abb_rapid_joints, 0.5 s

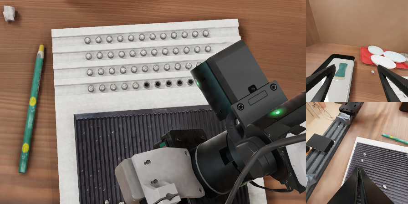R joints 33 83 29 -25 -43 -73, 122 -34 39, -25 65 -72, 94 35 0, 5. L joints 5 2 1 -5 3 -5, 243 265 178, 100 5 -9, 6 -99 11, 95. Camera 4 8 730, 33 -7 -94, 1 -100 7
T_ROB_R: MoveAbsJ [33.2,82.6,29.0,-25.2,-42.6,-73.3], vmax, fine, tool0;
T_ROB_R: g_MoveTo 4.6;
T_ROB_L: MoveAbsJ [4.7,1.7,1.4,-4.8,2.7,-5.4], vmax, fine, tool0;
T_ROB_L: g_MoveTo 95.4;

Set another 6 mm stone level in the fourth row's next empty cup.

T_ROB_R: MoveAbsJ [36.1,84.0,44.1,-39.4,-28.2,-69.3], vmax, fine, tool0;
T_ROB_R: g_MoveTo 0.6;
